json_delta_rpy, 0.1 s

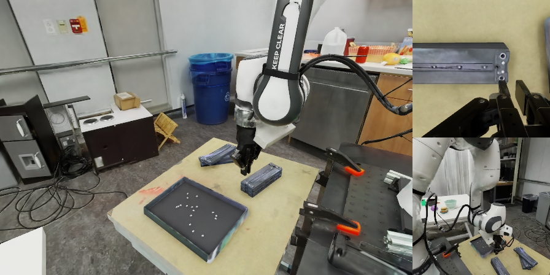R 422 -27 -23, 2 1 -100, 23 97 1, 16. Camera 180 489 398, 54 -70 -47, -81 -59 -4

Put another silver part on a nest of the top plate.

{"arm": {"position": {"x": 7.3, "y": 22.0, "z": -3.1}}}
